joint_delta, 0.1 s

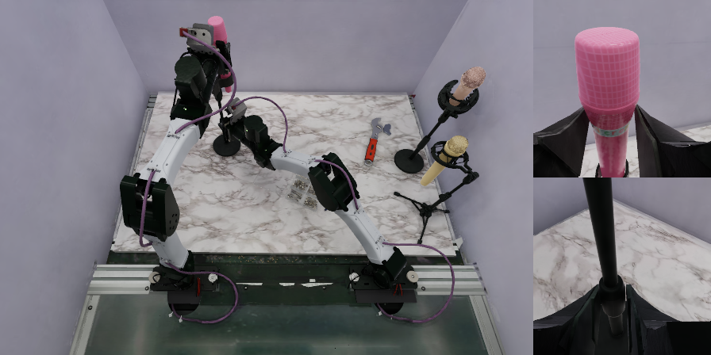R joints 45 148 116 30 0 1, 512 210 136, 71 71 -2, 71 -71 -1, 22. L joints -13 97 90 23 -1 -2, 533 182 433, 94 -21 28, -22 -97 3, 42. Camera -186 60 936, 51 -1 -86, 0 -100 1

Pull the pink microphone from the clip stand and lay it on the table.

R500500500500500500478 L510496630396518493458
